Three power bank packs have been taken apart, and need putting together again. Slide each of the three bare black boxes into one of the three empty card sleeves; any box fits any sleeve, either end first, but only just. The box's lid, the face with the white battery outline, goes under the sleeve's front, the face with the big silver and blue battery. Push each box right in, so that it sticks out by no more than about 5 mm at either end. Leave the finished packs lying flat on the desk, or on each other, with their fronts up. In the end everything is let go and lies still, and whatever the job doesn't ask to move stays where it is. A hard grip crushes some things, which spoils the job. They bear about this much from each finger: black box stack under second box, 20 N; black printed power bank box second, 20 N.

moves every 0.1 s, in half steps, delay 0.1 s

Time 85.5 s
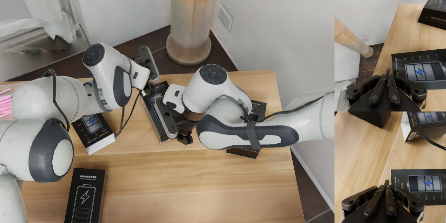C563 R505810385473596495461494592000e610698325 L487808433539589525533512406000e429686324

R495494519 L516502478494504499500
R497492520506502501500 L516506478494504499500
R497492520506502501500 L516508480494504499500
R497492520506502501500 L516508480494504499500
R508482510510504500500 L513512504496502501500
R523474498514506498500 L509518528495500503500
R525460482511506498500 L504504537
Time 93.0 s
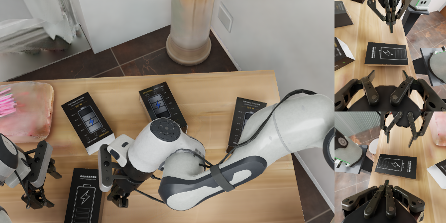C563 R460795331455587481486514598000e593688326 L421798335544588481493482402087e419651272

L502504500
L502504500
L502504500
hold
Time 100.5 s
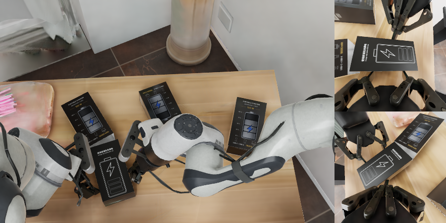C563 R472807355456590500529514595000e602697328 L446812349546589500531483406087e420655286

R437496503500494498500 L526488513503506480500
R435506509500494502500 L521496520502506486500
R439514514497496504500e464546532 L522500526504508489500
R441520512497496504500e468552533 L526504525502508488500
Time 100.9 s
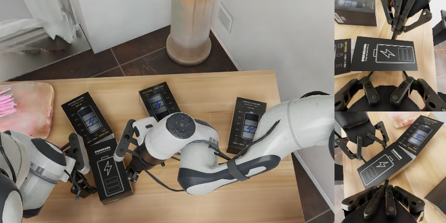C563 R470805356458591502529511595000e600696329 L444812351549587502531484406087e418656287

R441522512497496506500 L526506523502508488500
R437526509497496508500 L524508523502508490500
R435528509497494508500 L523508522502508490500
R434524505492494509500 L523504522499506492500
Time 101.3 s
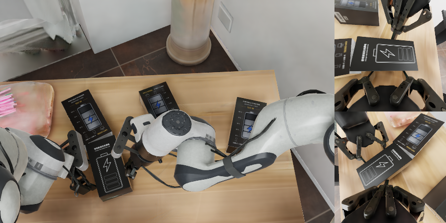C563 R469807359460591503530510595000e598697330 L444814354550586502530484406087e416657291

R435520501490494508500e486582536 L524500523497504493500
R435516501490492510500e490586537 L526498523497502495500
R435514501490492510500 L528496523495502495500
R438512495490492510500 L531496518495500495500
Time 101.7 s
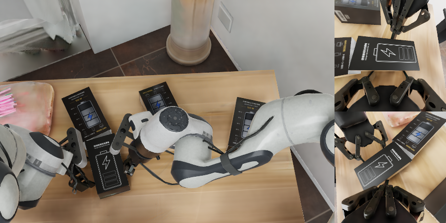C563 R468808362460592502530511595000e597701332 L442815356550587501530484406087e415658293

R438512493490492510500 L531494518495500495500
R436510493490492510500 L533494518495500493500
R439510489492492511500e487574526 L534492516495502493500
R442508486492492509500e488568524 L536492512497502493500
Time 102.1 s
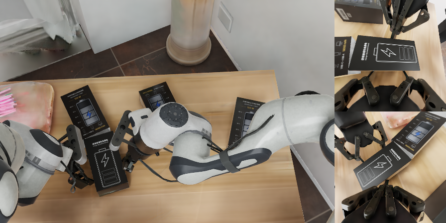C563 R467809364459591501530512595000e598705333 L441815358549587501531484406087e415659294

R442508482492492509500 L537492509497502493500
R445508480492490509500 L539492507497502491500
R445508478494490509500 L539492507497502491500
R445508478494492509500 L542492505497502491500
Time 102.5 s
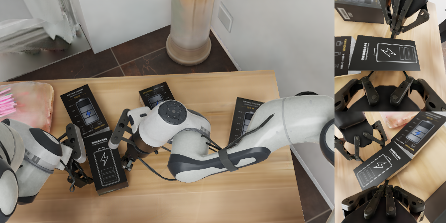C563 R466809365459591501530513595000e598707333 L441815359548588500531484406087e414659294

R447508477494492509500 L542492505497502491500
R447506477494492509500 L542492505497502491500
R447506477494492509500 L542492505497502491500
R444508482494492509500 L537494510498504489500
R439510487495492507500 L532494516500506486500
R436508493495492505500 L529494521501506484500
R436508495495492503500 L526494523501506484500
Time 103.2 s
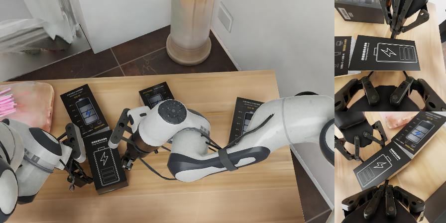C563 R466809366459591501530513595000e598707334 L440815359549587501531483406087e414659295

R434508497495486505500e473570526 L529490521502498488500
R436508495494482509500e479580525 L533484518501488492500
R436510495492478511500 L536480514503484494500
R436512495489478514500 L538478515503480496500
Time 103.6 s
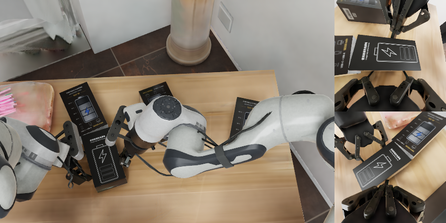C563 R465809368461592501527511596000e597709335 L439815362550587502533483407087e413660296

R437514487490480512500 L535478508501486496500
R435512476488484510500 L532478502499492494500
R434510470488488510500e476570520 L529478499497496491500
R433508468488490508500e472566520 L525478496497498491500
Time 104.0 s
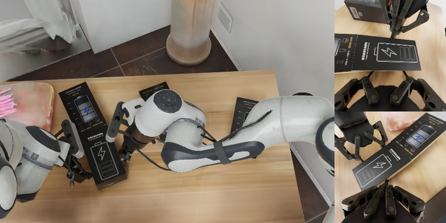C563 R464810371459591499522511597000e597714336 L439816363549587505538484409087e413660296

R431508474488488508500 L525484506497496491500
R431510478488488508500 L526488517498496489500
R432510480490488508500 L529490521498496489500
R434510484490488508500 L530490526498498489500
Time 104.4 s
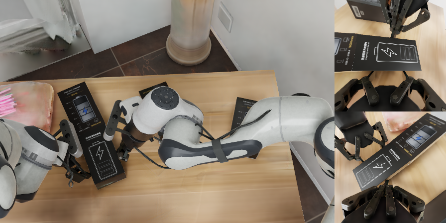C563 R462809372459591497520512597000e597717337 L437816363549587505540483410087e413660296

R436510485488488508500 L534490528498498489500
R438510483488488508500 L534490526498498489500
R436510481488488508500 L534490526498498489500
R436510481488488508500 L532488526497498491500
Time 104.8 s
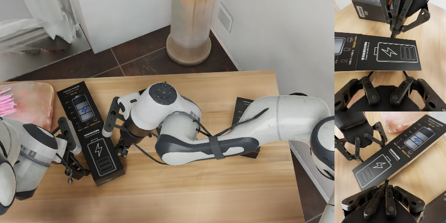C563 R461809375459591497519512598000e595718337 L436816366549587506541483411087e412661297

R437510479488488508500 L532488524497498491500
R438510473486488508500 L535488520497500491500
R440510469486488508500 L536488516497500491500
R441508463488490510500 L536488512497502491500
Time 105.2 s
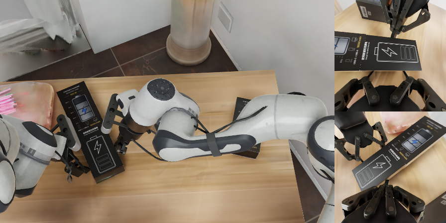C563 R460809378460591496517512598000e594720338 L436816368549587507543483411087e412661298

R442508461488490510500 L539488511497502491500
R444508460488490510500 L539488509497502491500
R444508460488490510500 L539488509498502489500
R444508460488492508500 L539488509498502489500
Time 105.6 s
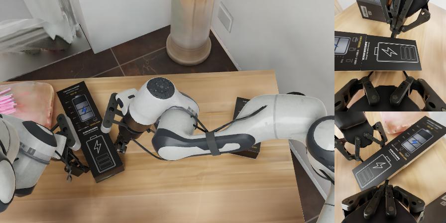C563 R460809378460591496517512598000e594720338 L435816368549587506543482412087e412662298

R444508460488492508500 L539488509498502489500
R470504476493492503500 L520484499499502494500
R495500493500494498500 L502480488498500498500
R504498499501494496500 L496480485500500500500
R524490502503494494500 L482472477
R546484506503494492500 L469464468
R552478507503494492500 L464454463
R552472503501494494500e539488486 L464444461
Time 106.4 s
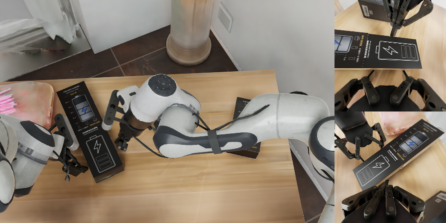C563 R462807380460591497517511598000e595719337 L433815368548587507544483412087e412661297

R539462495501494494500e531484487 L476430463498500500500
R526452488499494494500 L485420467
R514462480501490494500 L493430493498500502460
R507474473503488494500 L497444516500500502460
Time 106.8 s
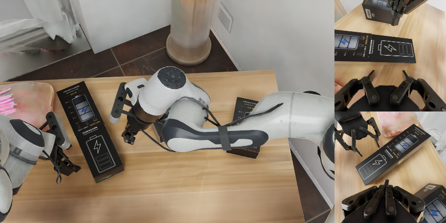C563 R467800382459591498518510598000e601718335 L429809367548588506544483412087e413658292

R503486462505484493500 L495460542499500504460
R502492456509484493500 L493470564499500504460
R503498460507484493500 L496478558500500502460
R503498458509484495500 L496484568500500502460
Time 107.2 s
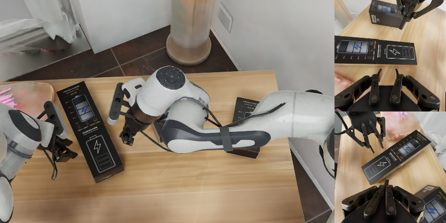C563 R466795379459591499514508599000e602716335 L427803373544589507545485412040e414657289

R503500458511484496500 L493490574500500502465
R502498456511484498500 L490492583497500504481
R500500451513482498500 L488492591499498504494
R498502451513482498500 L489494596499498504500
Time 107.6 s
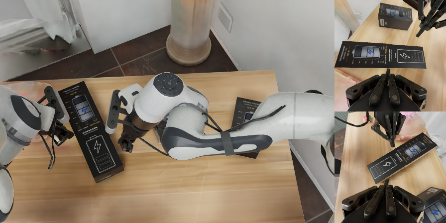C563 R465794373460592499509505600000e602714334 L425800384541591509546488412000e413659293

R498504451513482496500 L490496594499500504500
R498506451511482496500 L488496593499500506500
R500508451513484496500 L487496595497500506500
R500508453513484496500 L488496593497498504500
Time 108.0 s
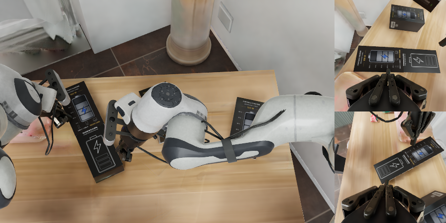C563 R463793366460591500502501600000e603713333 L422799398536593510547491412000e412663300

R500514453513484496500 L487498595499498504500
R500516453511486496500 L487500597499498504500
R500518455511488496500 L488500593499500506500
R497524457511488496500 L487500595499500506500
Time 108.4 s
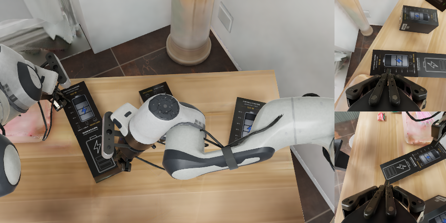C563 R462794359460592500495497600000e603711333 L419799412532594512549494413000e411668307

R495528457513486494500 L487500597499500506500
R495532459511486494500 L487500595499498506500
R495538461511486494500 L487502597499498506500
R494544462511486496500 L485504599499498506500
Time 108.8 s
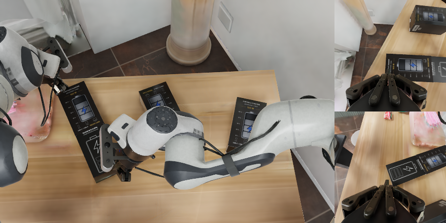C563 R462796353460592501488493599000e603711333 L417798426527595513550497413000e411675314

R484560475506490499500 L493526574500502500500
R474574485502494502500 L501548551503504496500
R476578500 L509558518501502494500
R476574508e470554521 L514556498503502492500
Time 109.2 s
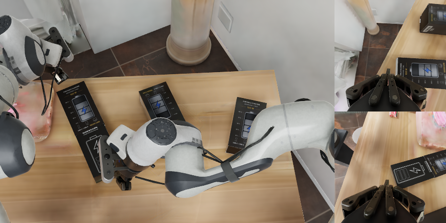C563 R461802349459591502484491598000e602712334 L415802436525596514550499414000e411682321

R475556514498496500500e474556520 L519528483503502494500
R471540515494494499500 L525502472503504492500
R470530519494494499500 L529486464503504492500
R472528521494494497500 L530480458503504492500
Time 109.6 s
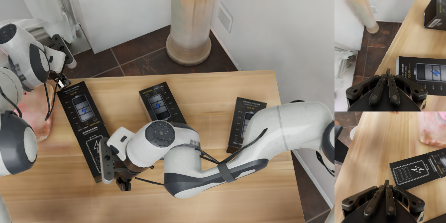C563 R460807351459591502484491598000e599715335 L416809435525596513551499414000e411685323

R471528525494494497500 L531478453503504492500
R469526527493494495500 L532478447503504492500
R463526536492494497500 L533478441503504492500
R460526544492494497500e456552519 L536478433503502492500
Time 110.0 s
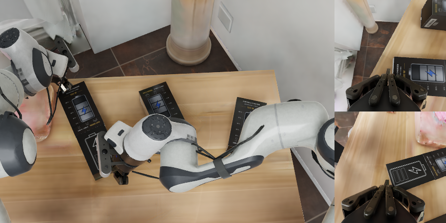C563 R458808356459591502484491598000e597717336 L418809432525596514551499414000e411683321

R455524549494494497500 L541480426501502492500
R455526547494494497500 L542480424501502492500
R462524532492494497500 L536482435501504492500
R465522526492494499500 L535482439501504492500
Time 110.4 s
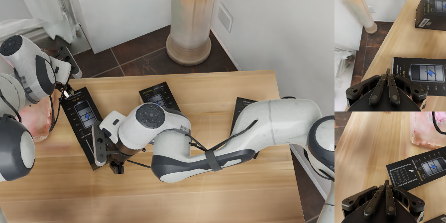C563 R454808364460592503484490598000e593719338 L421809425524596514551500414000e412678318

R468522521492494499500 L532482445501504492500
R471520517492492499500 L529484452501502492500
R473520514492494497500 L528484454501502492500
R474520510494494497500 L528486456501502492500
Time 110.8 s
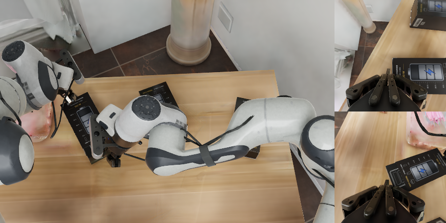C563 R452808369460592502484491598000e590721339 L423809421525596514551499414000e413676316

R474518508494494499500 L528486458501504492500
R475518504494494499500 L525486462501504492500
R479520502494494499500 L525488462499504492500
R481522503494494499500 L525490462499504492500
